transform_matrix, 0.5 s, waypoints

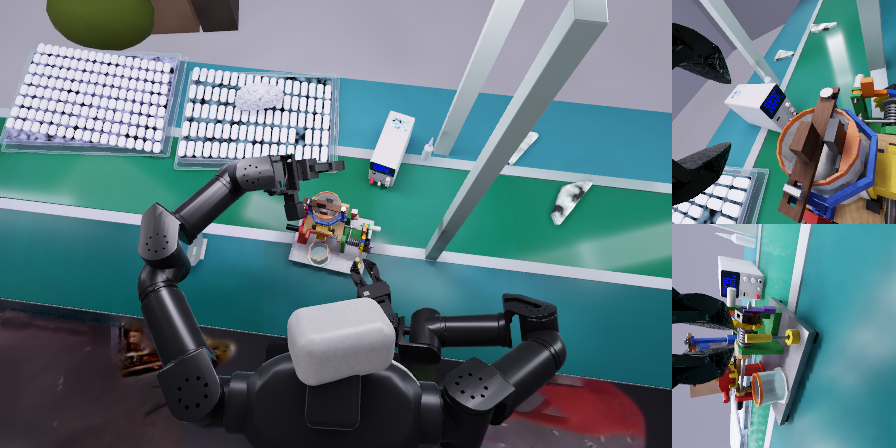R 374 -56 140, 80 30 -52, -33 94 3, 20. L 636 33 240, 44 -60 -67, 14 78 -61, 75. Camera 49 -5 1389, 34 2 -94, 5 -100 0
right matrix: -0.503 -0.333 0.797 0.374 -0.151 0.943 0.298 -0.056 -0.851 0.029 -0.525 0.140; gripper: 0.020
left matrix: -0.888 0.140 0.438 0.636 -0.172 0.783 -0.598 0.033 -0.427 -0.606 -0.671 0.240; gripper: 0.075

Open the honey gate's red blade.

right matrix: -0.504 -0.332 0.798 0.374 -0.152 0.943 0.297 -0.056 -0.850 0.028 -0.525 0.140; gripper: 0.021
left matrix: -0.782 0.294 0.550 0.575 -0.138 0.779 -0.612 0.144 -0.608 -0.554 -0.568 0.258; gripper: 0.076
